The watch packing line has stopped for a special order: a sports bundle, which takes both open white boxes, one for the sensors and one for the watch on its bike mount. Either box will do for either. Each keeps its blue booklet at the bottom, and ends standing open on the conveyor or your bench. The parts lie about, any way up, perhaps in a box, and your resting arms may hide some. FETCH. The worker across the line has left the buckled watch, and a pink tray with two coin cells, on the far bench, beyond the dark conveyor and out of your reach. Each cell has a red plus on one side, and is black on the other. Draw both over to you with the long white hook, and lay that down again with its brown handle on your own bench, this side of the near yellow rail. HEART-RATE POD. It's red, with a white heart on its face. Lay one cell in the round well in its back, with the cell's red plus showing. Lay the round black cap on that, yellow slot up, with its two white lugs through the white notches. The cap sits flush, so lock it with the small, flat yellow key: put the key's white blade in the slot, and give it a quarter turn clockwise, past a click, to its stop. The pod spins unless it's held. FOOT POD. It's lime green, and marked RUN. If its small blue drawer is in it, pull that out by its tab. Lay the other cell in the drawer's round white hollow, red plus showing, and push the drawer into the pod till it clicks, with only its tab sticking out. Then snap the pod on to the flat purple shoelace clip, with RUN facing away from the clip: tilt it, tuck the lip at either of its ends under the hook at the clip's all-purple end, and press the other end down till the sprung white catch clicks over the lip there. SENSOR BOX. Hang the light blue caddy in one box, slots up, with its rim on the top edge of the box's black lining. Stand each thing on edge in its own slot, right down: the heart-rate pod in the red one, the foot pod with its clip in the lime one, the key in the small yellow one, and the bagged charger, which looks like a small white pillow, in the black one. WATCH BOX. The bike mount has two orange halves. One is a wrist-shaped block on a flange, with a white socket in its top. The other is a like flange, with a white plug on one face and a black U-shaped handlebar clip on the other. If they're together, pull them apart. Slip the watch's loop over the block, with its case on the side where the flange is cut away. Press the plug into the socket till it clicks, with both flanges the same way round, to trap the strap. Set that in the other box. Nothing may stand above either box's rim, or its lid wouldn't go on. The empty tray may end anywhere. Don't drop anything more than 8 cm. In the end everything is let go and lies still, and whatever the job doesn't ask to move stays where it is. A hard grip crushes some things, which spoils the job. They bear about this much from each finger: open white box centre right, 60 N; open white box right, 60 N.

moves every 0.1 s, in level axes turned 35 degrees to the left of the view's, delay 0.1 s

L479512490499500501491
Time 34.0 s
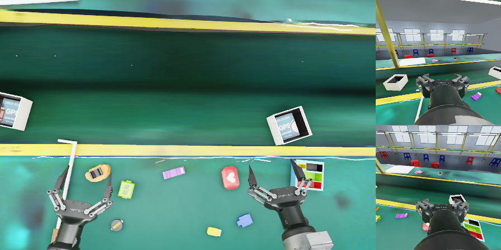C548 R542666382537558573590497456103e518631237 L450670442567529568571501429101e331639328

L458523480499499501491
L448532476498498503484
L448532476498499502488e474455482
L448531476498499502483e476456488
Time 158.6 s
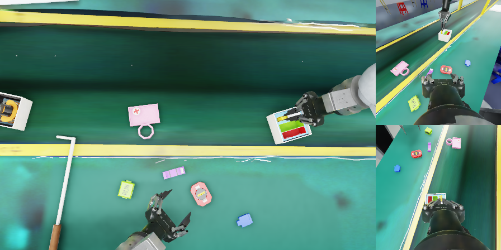C548 R575696394469594511534500594007e561590312 L482691390561579507509502400077e361611434

R500508499
R500508499
R501506500
R500503500
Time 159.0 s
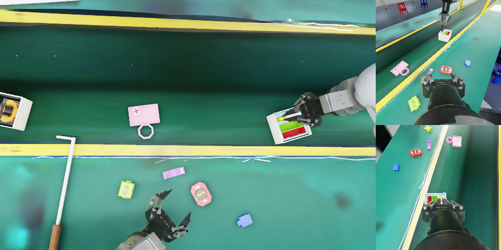C548 R575699394469594511534500594007e560591312 L482691390561579507509502400077e361611434

hold
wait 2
R500500500500501500514
R500500500500501500508
R500500499500500500505
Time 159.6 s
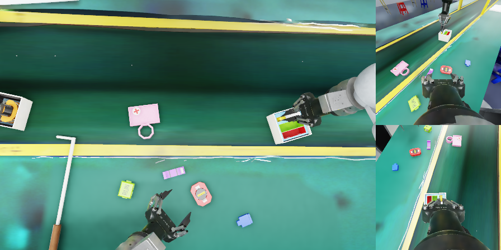C548 R575699395469594511534500594012e560592313 L482691390561579507509502400077e361611434

hold
hold
hold
R501485500
R502469499
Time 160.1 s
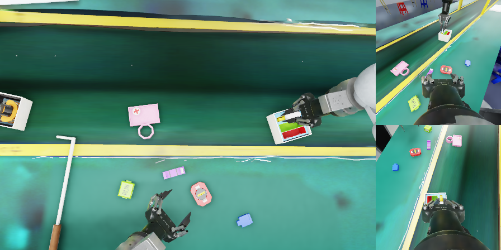C548 R575699394469594511534500594015e560591312 L482691390561579507509502400077e361611434

R480478497502498506510
R454495494503496511510
R440510488502494514521
R439510489502494514516
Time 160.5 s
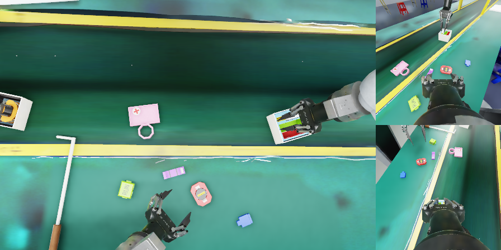C548 R564692392459590512531501595025e561589307 L482691390561579507509502400077e361611434

R440511489502494514523
R440510490503493514516
R440511489503494514523
R440510489503494514516
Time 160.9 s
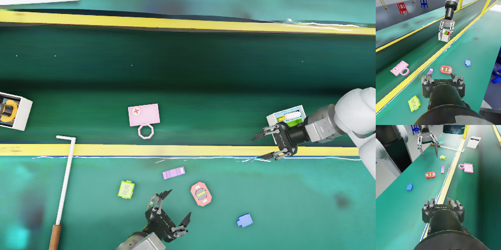C548 R539696388441580511522502598051e561595303 L482691390561579507509502400077e361611434

R440511488503494514523
R440510489503494514516
R439510489502494514523
R438510491502494514516
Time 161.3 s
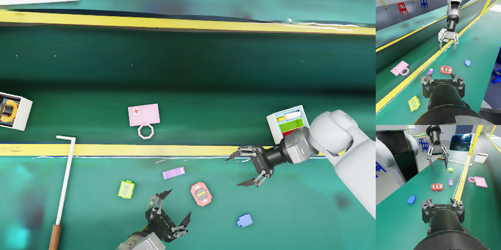C548 R516700383425566509514502599078e560602302 L482691390561579507509502400077e361611434

R463506495502496509510
R487502498501498503500
hold
hold
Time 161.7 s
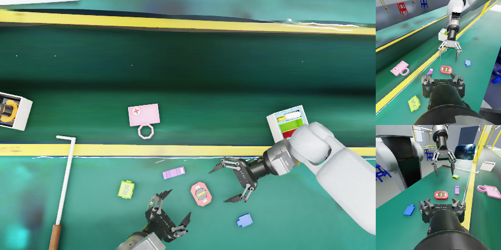C548 R503702381419558507509501600090e558607303 L482691390561579507509502400077e362611434

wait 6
R489507501500500500488 L513500478500505500500
R478514502500500500488 L525500456499511499500
R475517500499500501491 L529501446499513499481
R481517498 L527503450500512499481e555510502
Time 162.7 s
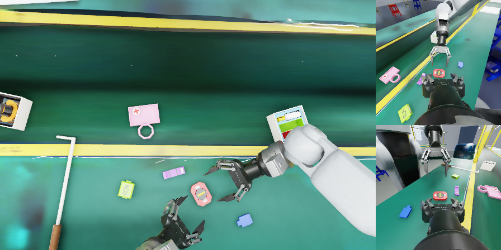C548 R499705383419558508509500600080e557608304 L489690377563578500499501400075e372615434

R491511498 L527507449500512499479e558506500
R496506498 L528511453501511499489
R499503500500500500460 L525526458501510499494
R499502499500500500460e498506497 L521539463501509500500e545511487
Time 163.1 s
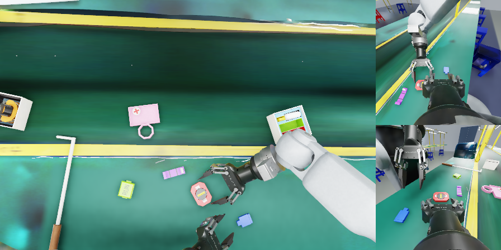C548 R495709382419558507509500600073e556611305 L501693356564576489481501402052e393620433

R499501499499500500460e498506496 L509530482500504501500e527503493
R500501499499501500460 L504511500
R500501499500500500460 L501502504
R500501498
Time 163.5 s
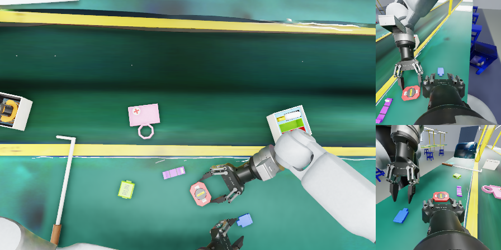C548 R495709383419558507509500600068e556612305 L505701348563576485476501403052e403622430

R500501498
hold
R506481498501498497490
R512462498503496494490
R520444504508493491490 Le510488504
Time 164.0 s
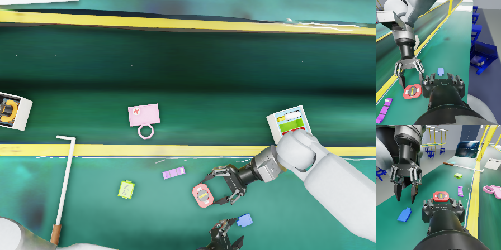C548 R497705381420560505507500600068e557609303 L505701348563576485476501403052e403622431

R522440504509491489490 Le513485505
R530446504512488485490
R535455503514486482490
R539471502514485481490
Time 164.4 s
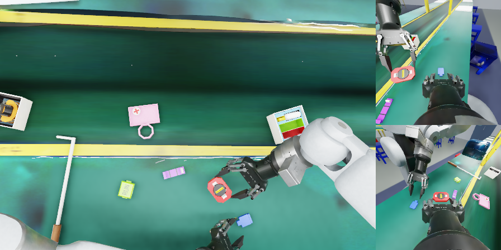C548 R509686381433574503491487599068e562595295 L505701349563576485476501403052e406619432

R541486502515484480490 Le511487503
R541494501515483480490 Le513486504
R540495501514484480490
R540495502514484480490
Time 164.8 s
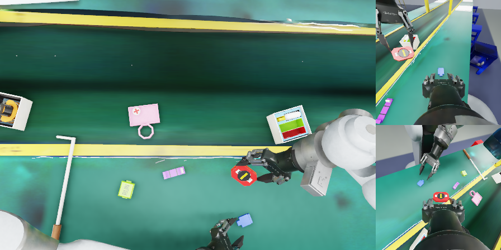C548 R527682380458591507462475589068e563588288 L505701349563576485476501403052e408616432

R540495501515483480490
R540495501515484480490
R539496500514484480490
R537498499514484480490 Le507492501
